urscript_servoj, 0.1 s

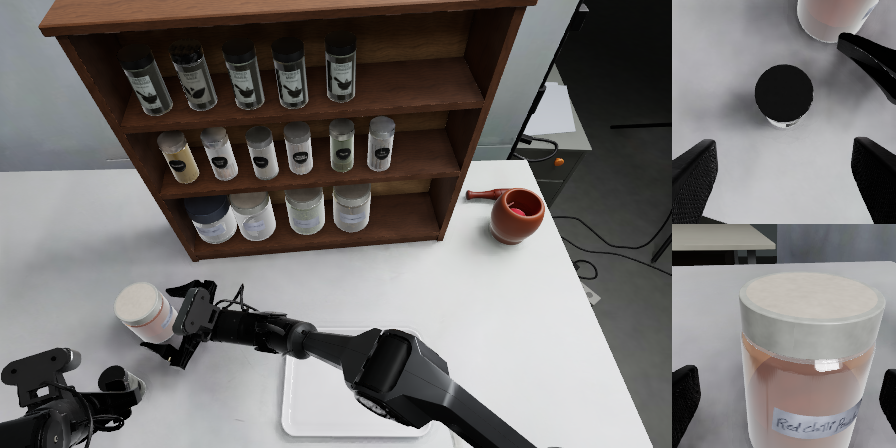R joints 63 154 -111 -36 -35 27, 323 316 74, 24 96 -15, 97 -24 0, 99. L joints 18 45 -28 7 51 -8, 169 359 142, 48 14 -87, 27 -96 -1, 74. Camera 9 -3 778, 58 -2 -81, -6 -100 -2
servoj([1.1049, 2.6845, -1.9306, -0.6314, -0.6023, 0.4770]) # right
rq_move(2) # right
servoj([0.3195, 0.7846, -0.4840, 0.1297, 0.8850, -0.1467]) # left
rq_move(67) # left

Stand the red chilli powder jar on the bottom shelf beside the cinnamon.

servoj([1.1034, 2.8058, -2.1735, -0.8128, -0.4929, 0.6715]) # right
rq_move(0) # right
rq_move(66) # left
